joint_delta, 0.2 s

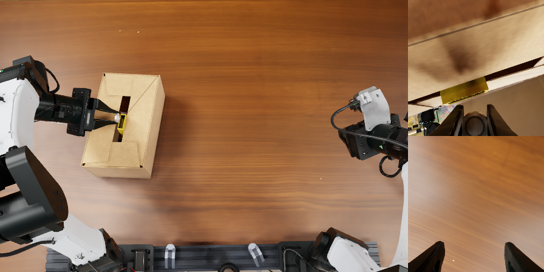R joints -25 69 55 -54 -21 -42, 269 -307 178, 46 18 -87, 35 -94 -1, 49. L joints 20 104 78 -75 45 -49, 317 236 159, 10 -72 -69, 94 -17 31, 21. Camera 32 32 908, 30 -1 -95, -2 -100 0

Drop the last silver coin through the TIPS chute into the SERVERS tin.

R500500500500500500501 L496505503497498504488
